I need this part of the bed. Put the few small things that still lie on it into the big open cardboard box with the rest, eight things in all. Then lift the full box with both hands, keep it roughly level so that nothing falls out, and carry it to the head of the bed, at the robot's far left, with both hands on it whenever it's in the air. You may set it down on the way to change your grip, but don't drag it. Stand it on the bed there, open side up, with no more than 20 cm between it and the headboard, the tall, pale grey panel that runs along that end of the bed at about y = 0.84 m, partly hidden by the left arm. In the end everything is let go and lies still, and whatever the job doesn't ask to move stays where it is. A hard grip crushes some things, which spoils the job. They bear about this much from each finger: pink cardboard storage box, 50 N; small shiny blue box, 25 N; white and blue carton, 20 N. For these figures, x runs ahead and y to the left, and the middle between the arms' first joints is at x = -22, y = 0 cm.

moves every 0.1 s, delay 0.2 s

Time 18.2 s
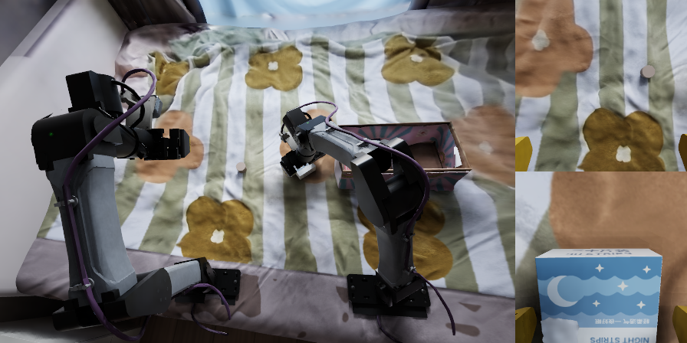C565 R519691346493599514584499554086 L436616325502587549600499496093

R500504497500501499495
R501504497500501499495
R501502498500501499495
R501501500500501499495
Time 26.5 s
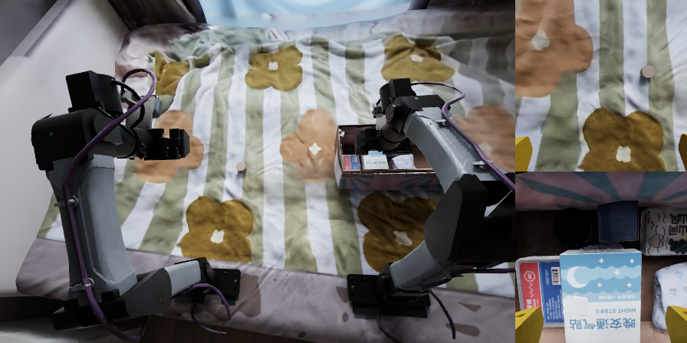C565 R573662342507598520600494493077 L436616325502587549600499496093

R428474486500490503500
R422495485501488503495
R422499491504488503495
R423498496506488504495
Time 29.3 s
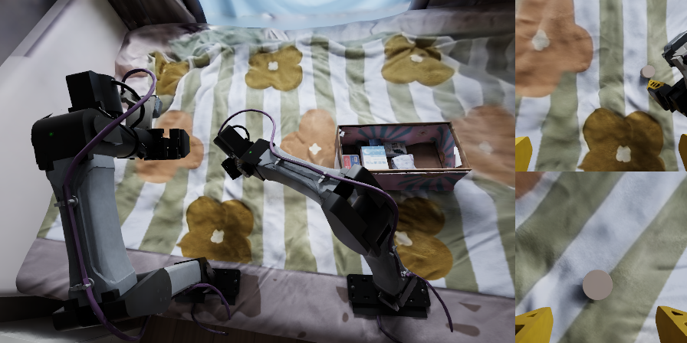C565 R469673343470584546579495561064 L436616325502587549600499496093

hold
R499498500
hold
hold
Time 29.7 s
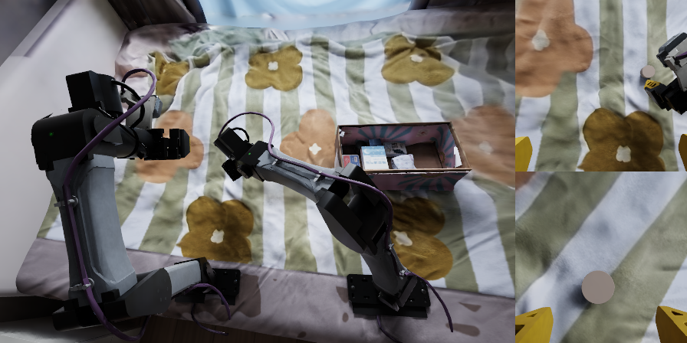C565 R469675343470584545579495561064 L436616325502587549600499496093

R498509501501500501500
R496519503502499502500
R495528504503499502495
R493533506504499503495
R492530507504499503500
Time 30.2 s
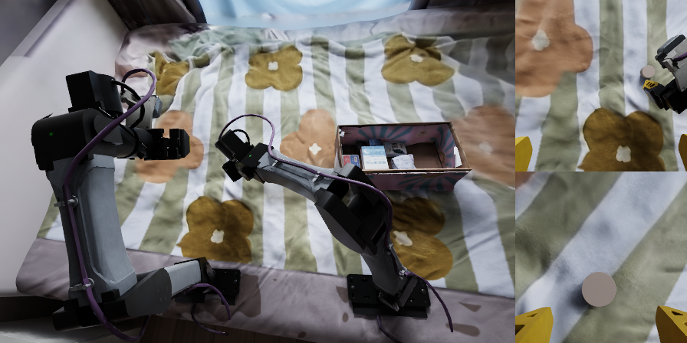C565 R469678343469583546579495562063 L436616325502587549600499496093

R491525508503500503500
R491517508503500503500
R493514507503500502500
R495511506
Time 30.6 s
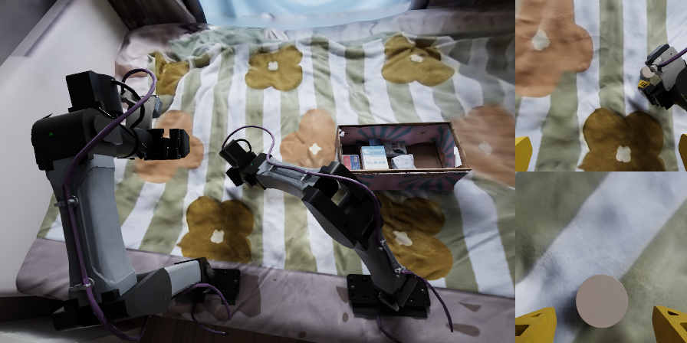C565 R468689344469583547578494562060 L436616325502587549600499496093

R496511504
R498508503500500501495
R499505502500500501495
R499502501500500501494
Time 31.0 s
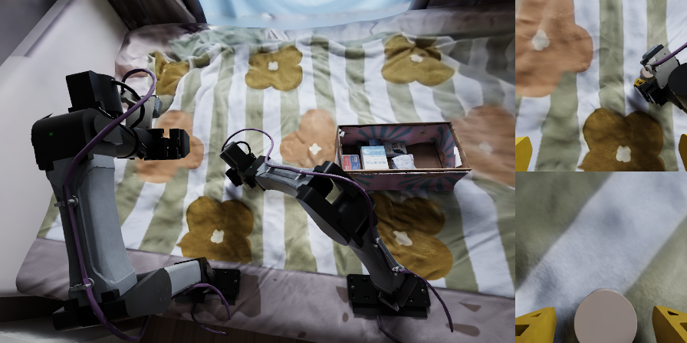C565 R466692345468581549578494562058 L436616325502587549600499496093

R500502501500500500494
R500503500500500500494
R500503500500500500494
R500503500499500500494
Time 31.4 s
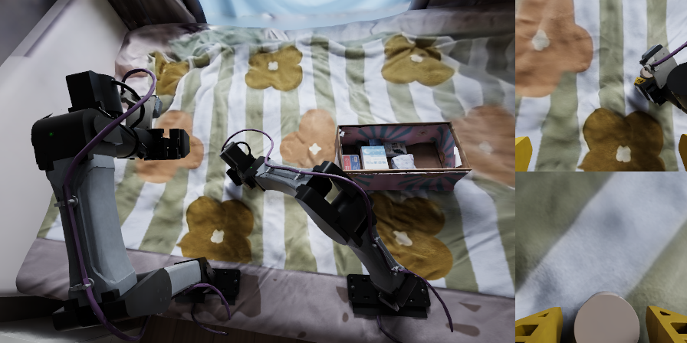C565 R466693346467581549578494562050 L436616325502587549600499496093

R501503500499500500494
R501502500499500500494
R500500500500500500494
R500500500500500500494
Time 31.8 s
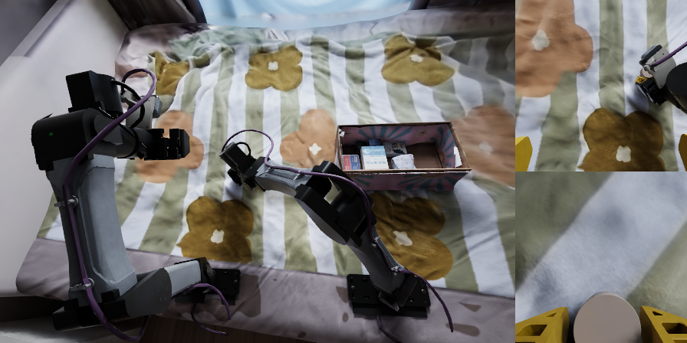C565 R466693346467581549578494562041 L436616325502587549600499496093

R500500500500500500494
R500500500500500500494
R500500500500500500494
R500500500500500500495
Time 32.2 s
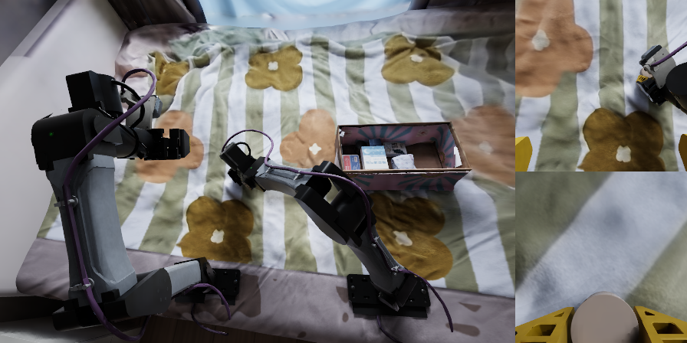C565 R466693346467581549578494562033 L436616325502587549600499496093

R500500500500500500495
R500500500500500500507
hold
hold
